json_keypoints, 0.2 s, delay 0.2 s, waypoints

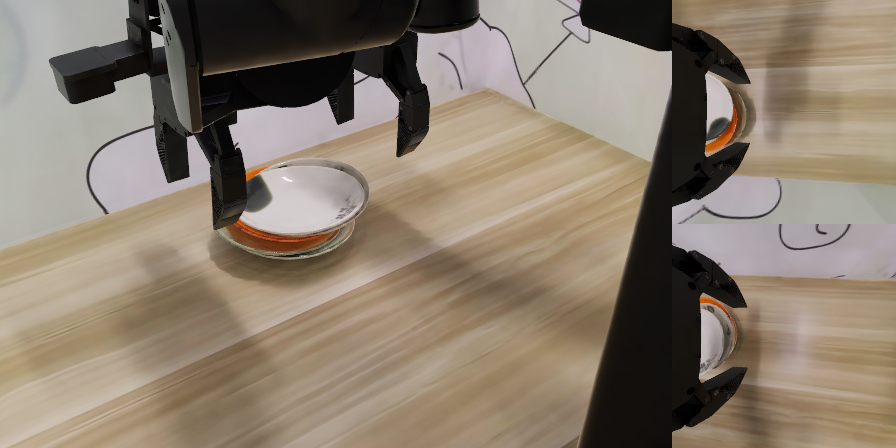R 304 -100 81, 2 -2 -100, -100 -8 -2, 103. L 295 144 82, 3 2 -100, 100 -1 3, 103. Camera -360 439 534, 67 -49 -55, -59 -81 0
{"right": {"points": [301.0, -97.3, 201.4, 365.1, -95.0, 82.8, 242.5, -104.5, 80.1]}, "left": {"points": [292.0, 142.0, 201.5, 356.8, 143.6, 83.3, 233.8, 144.9, 79.9]}}

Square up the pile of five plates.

{"right": {"points": [302.3, -96.0, 197.4, 363.2, -94.0, 77.2, 240.3, -97.5, 77.7]}, "left": {"points": [294.2, 139.9, 198.9, 355.8, 142.4, 79.0, 232.9, 138.9, 78.8]}}
